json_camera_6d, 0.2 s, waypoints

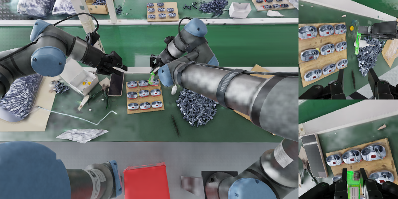R 25 -145 781, -49 36 79, 85 41 33, 21. L -119 -127 660, 71 26 65, 70 -37 -61, 39. Camera 759, -1 -44 -90
{"right": {"position": [0.025, -0.145, 0.781], "rotation": [0.200, -0.839, 0.506, 0.851, 0.405, 0.335], "gripper": 0.021}, "left": {"position": [-0.119, -0.127, 0.660], "rotation": [-0.080, -0.891, 0.447, 0.696, -0.371, -0.615], "gripper": 0.039}}

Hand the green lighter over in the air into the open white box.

{"right": {"position": [-0.031, -0.147, 0.743], "rotation": [0.016, -0.875, 0.483, 0.779, 0.314, 0.543], "gripper": 0.000}, "left": {"position": [-0.119, -0.127, 0.660], "rotation": [-0.082, -0.891, 0.446, 0.696, -0.372, -0.615], "gripper": 0.040}}
